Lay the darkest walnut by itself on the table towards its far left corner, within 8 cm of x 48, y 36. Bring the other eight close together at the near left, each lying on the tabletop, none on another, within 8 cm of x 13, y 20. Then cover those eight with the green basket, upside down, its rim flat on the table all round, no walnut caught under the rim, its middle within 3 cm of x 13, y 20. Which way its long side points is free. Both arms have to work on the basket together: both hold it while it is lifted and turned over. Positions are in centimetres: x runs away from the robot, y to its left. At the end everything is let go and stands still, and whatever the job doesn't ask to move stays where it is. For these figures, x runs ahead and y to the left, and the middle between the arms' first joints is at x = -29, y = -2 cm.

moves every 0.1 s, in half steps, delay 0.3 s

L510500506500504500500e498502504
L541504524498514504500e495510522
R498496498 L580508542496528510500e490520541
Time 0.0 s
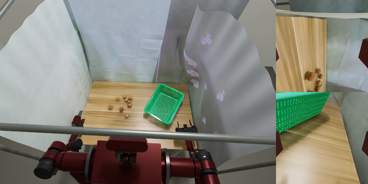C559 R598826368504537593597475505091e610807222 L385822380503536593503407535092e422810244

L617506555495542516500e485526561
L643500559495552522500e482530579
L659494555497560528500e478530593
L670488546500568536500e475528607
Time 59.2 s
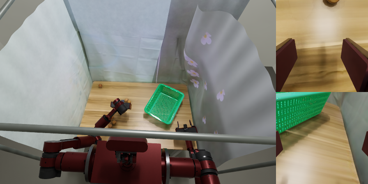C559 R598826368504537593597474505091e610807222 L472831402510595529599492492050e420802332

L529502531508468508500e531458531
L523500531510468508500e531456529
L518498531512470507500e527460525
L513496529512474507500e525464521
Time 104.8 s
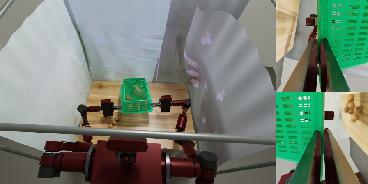C559 R528800393400505492507597477003e580804325 L470800387600500509498403524003e418813307

R484514495522492503498 L487518481522494507498
R492508496512496501498 L491512488512496503498
R490510496506496498498 L491512488504496504498
R484514497506494496498 L487514485504496508498e489508475
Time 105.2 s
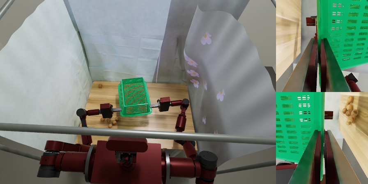C559 R526804391401505488506600494003e580804325 L468803384599502514501400508003e418815301

R484514495504492498497 L485516483504494508497e489510471
R482514495504492498497 L483518481502494508497
R490508496 L491512488
R490510496502496496497 L490512490500496506497
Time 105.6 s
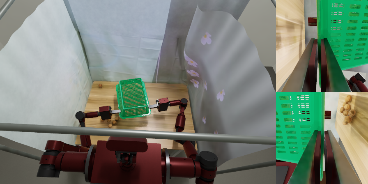C559 R523806391402507484507600500004e580803326 L466805381598505517504400503003e417817296

R484514497502496492497 L485516487500494508497
R482514495502494490497 L485516483498494508497
R482514495502494490497 L485516483498494510496
R490508498502496496496 L492510490500498506496
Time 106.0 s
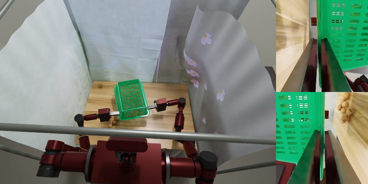C559 R520809390402510480510599502004e580802328 L463808378597509521509400503004e416818291

R490510496502496496496 L491510488498498506496
R484514495502494492496 L485516485498494508496
R482514495502494490496 L485518483498494510496
R482514497504494490496 L483518483498494510495
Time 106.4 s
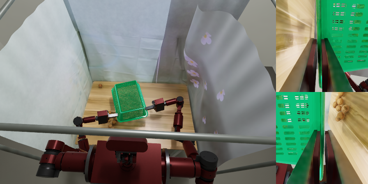C559 R517811389404516477515599504005e579801329 L460810375596515524514401504005e416818286

R490510498502496494496 L489510488498496506495
R490510496502496494496 L491510488498496506495
R484514495502496492495 L487516485498494508495
R482514495502494492495 L485518483498494510495
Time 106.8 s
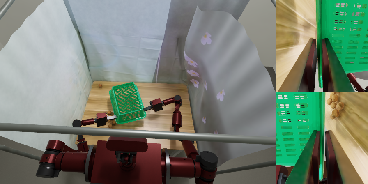C559 R514814388406522473521597507005e578800330 L457814372594521528520402507006e417818282

R482514495504494492495 L483518483496494510495
R490508498502496494495 L490510490498498506494
R488510497502496494495 L489510488498498506494
R484514495504494492495 L487514485498494508494
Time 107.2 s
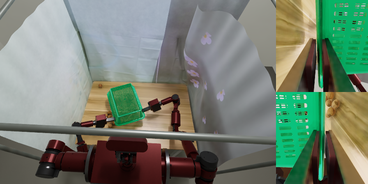C559 R510817387409528470527596509006e576799332 L454816369591528531526404510006e418818278

R482516495504494490494 L485518483496494510494
R480514495504494490494 L483518483496494510494
R488508497502496496494 L491510488498496506494
R488508497502496496494 L491512488498496506493
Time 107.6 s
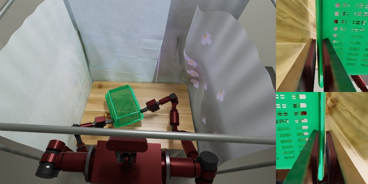C559 R507820386412534468532594512007e575798333 L452819366588533534530406512007e419818274

R484514495504494492494 L485516485496494508493
R480516495504494490494 L483518483496494510493
R480516495504494490493 L485516483496494508493
R490508496502496494493 L491510488498496504493
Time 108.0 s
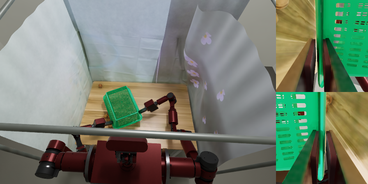C559 R504823386415539465536592515007e573797334 L449822363585539536535408515007e420817270

R490508496502496496493 L491510488498496506493
R482514497504494494493 L487514485496496510493
R480516495504494490493 L485518483494494510493
R480516493504494490493 L483518483496494508493
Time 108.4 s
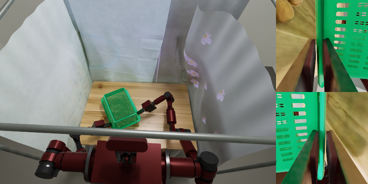C559 R501825385419545463540589519008e571795335 L447825360581544538539410519008e421816266

R488508497502496496493 L491510488
R488508497504498494493 L491510488496498506492
R484514495506496492493 L485514485496496508492
R480516493504494492493 L483516483496494510492
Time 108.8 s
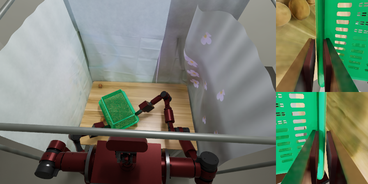C559 R497829384423550461545586523008e568794336 L444828357577550540544413524008e423815262

R480516493504494490493 L483518483494496510492
R488508497504498494493 L492510490496498504492
R488508495504498496493 L490508490498498504492e516494497
R482514491504496492493 L483514485496496508492e518492495
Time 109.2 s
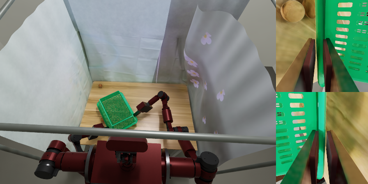C559 R494832383427556460549583527008e566793336 L441831354572556541548417528009e425814260

R480516491504496492493 L483516485494496510492
R480516491504496492493 L483516483494498510492
R488508495504498496493 L490508490
R486506493504498496492 L490508490498498504492
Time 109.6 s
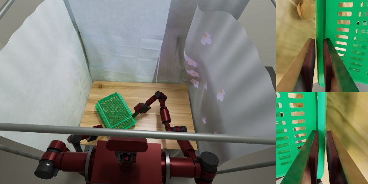C559 R490834381431561460552579531008e563792336 L438834351568560541552420531009e427813258

R480510491504498494493 L483510487496498504492
R477512489504498494492 L479512483496498506492
R479512489504498494493 L479512485496498506492e506496492
R488506493 L487508489
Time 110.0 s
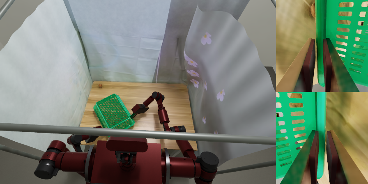C559 R487836380435565461555576534008e560792335 L435836348565565540555424534009e428812257

R492508492 L494510492
R492514490 L492514490500500502492
R492516490500500498493 L491514488
R492514492 L494514490498500502492
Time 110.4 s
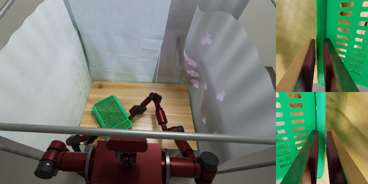C559 R484838378438568461557573536008e558792334 L432838346562567539557426536009e428812255

R492512494500500498493 L494512492e508496498
R494510494 L494510492500500502492e510494498
R496506496 L496506496
R498506498 L498508498
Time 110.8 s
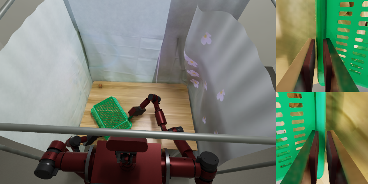C559 R482841377438569462558573537008e557793333 L430841344562568539557427537009e427811253

R500508498 L500510500
R500510500 L500510500
R500510500 L500510498
R500508500 L500508498
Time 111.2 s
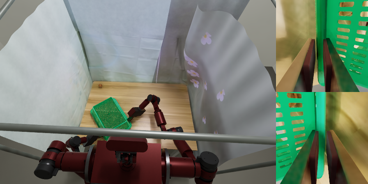C559 R481843376439569462558572537008e556794332 L429842343561569539558427537009e428811253

R500506500 L500508500
R500506500 L500508500e512496505
R500506500 L500506500e512496507
R500506500 L500504500
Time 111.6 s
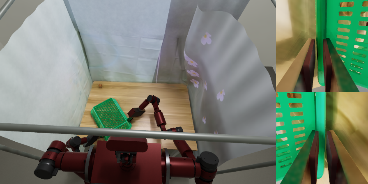C559 R481845376439569462558572537008e556794332 L429844343561569539558428538009e428810252

R500506498 L500506500
R500504500 L500506500
R500504500 L500506500
R500506500 L500506500
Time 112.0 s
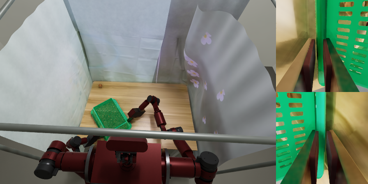C559 R481846376439569461558572537008e556794332 L429846343561569539558428538009e429810252

R500506500 L500506500
R500506500 L500506500
R500504500 L500504500e510496506
R500504498 L500504500e512496505
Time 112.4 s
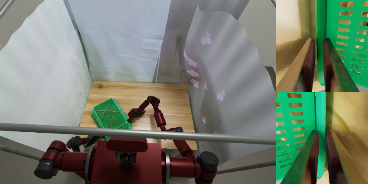C559 R481847376439569462558572537008e556794332 L429847343561569539558428538009e429810252

hold
hold
hold
hold
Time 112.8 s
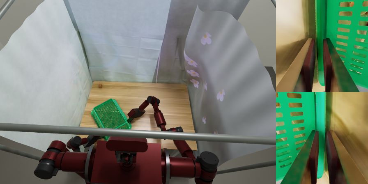C559 R481848376439569461558572537008e557794332 L429848343561569539558428538009e430810252

R502498502502500498514 L498498498500500502514
R504496504502500498508 L496496498500500502507
R508496506 L490494494
R514494507 L486494491
R516490507 L497496484500504498500
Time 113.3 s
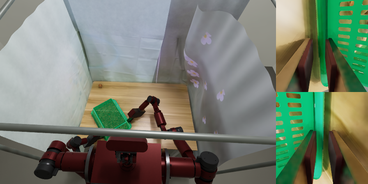C559 R481848376439570462559572537015e557794332 L429848343560569539559428537015e430809252

R516486505 L511496477500510498500
R516484503 L515496475498514498500
R514484503 L515496475498514498500
R514486503 L513496475500512498500e502498498
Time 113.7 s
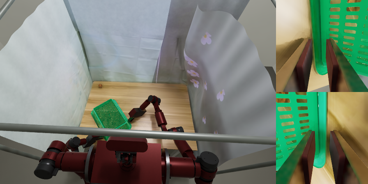C559 R484847377440570462559571537016e558794333 L428847340562569538559428535015e429810251

R510490502 L509498484500508498500e506496500
R510488502 L509498484500508498500
R512486503 L513496477500510498500
R514486503 L513496473498512498500
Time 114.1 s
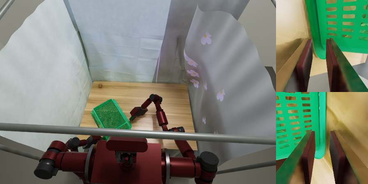C559 R487844378440570462559571537016e559794333 L431846335566568531562427528015e427810250

R514486503 L513494475498512498500
R514486503 L513494475500512498500
R512488503 L509496482500510498500
R510490502 L507496482498508498500
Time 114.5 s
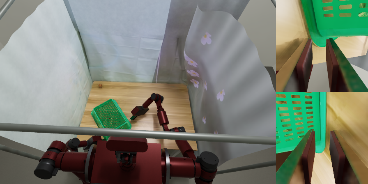C559 R489841378440570462559571537016e561794333 L434845331569567526564426523015e426810249

R510488502 L509494480500508498500e504498500
R510488502 L509494482500508496500e504498500
R510490502 L509494484498508496500
R508492502 L507496486500506498500
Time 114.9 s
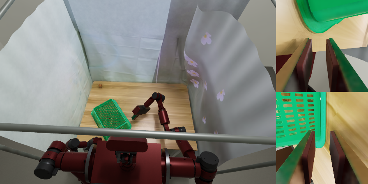C559 R492838379440570462559571537016e562794334 L436844326572566520564425516015e424811248

R508492502 L507496486500506498500
R508492502 L505496486498506498500
R506494502 L505496488
R504496502 L504498492498502498500
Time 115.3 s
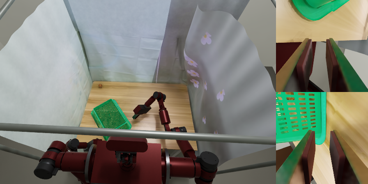C559 R494836379440570462559571537016e563794334 L438843323574565516564424512015e424811247

R502496500 L504496496
R502498500 L506492498500500496500e514498507
R502498500 L506494498e514496507
L506494498500500496500
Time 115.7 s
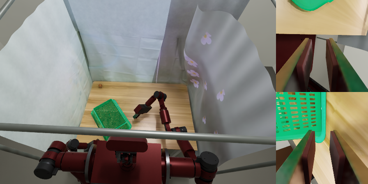C559 R495835379440570462559571537016e563794334 L439842320576564513563423510015e424810247

R502498500 L506494498
L504496498
L502496498498500498500
R502498500 L504496498
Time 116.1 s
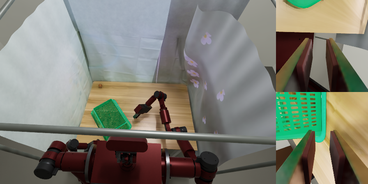C559 R495835380440570462559571537016e564794335 L440841320577562513561422509015e425810247

L504496500500500498500e513498511
L504496500500500498500e513498511
R500498500 L504494500498500496500
R502498502 L504494498
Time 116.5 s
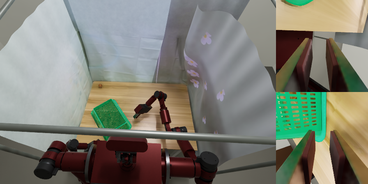C559 R495835380440570462559571537016e564794335 L441840320578561512561421508015e426810248

L502496498
L502496498500500498500
R500498500 L504496500
L504496500e513498511
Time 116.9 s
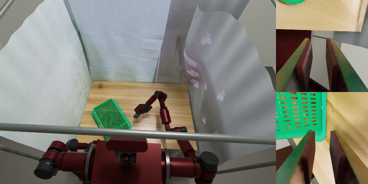C559 R495834380440570462559571537016e564794335 L442839319579560512559420507015e427810249

Le513498511
hold
hold
hold
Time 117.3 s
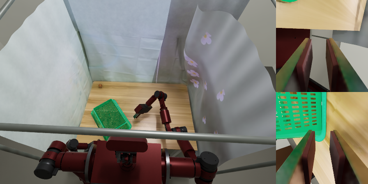C559 R496834380440570462559571537016e564794335 L442838319580559511558419507015e428809249

hold
hold
hold
hold
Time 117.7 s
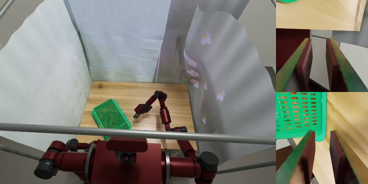C559 R496834380440570462559571537016e564794335 L443838319580559511558419507015e429809249

hold
hold
hold
hold
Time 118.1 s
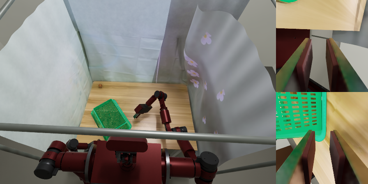C559 R496834380440570462559571537016e564794335 L443838319580559511558419507015e429809250

hold
hold
hold
hold
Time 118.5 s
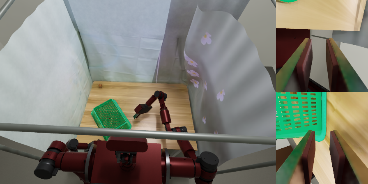C559 R496834380440570462559571537016e564794335 L443838319580559511558419507015e429809250

done
